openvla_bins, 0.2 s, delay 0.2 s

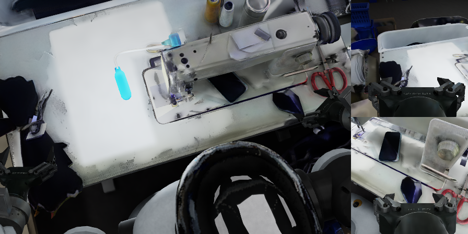R 353 -39 1323, -39 -19 90, 70 -70 16, 87. L -343 69 1142, 0 -64 77, 100 -1 0, 102. Camera 1359, 0 -23 -97

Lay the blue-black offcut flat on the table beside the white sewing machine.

129 131 132 127 130 126 219 128 128 128 128 128 128 255
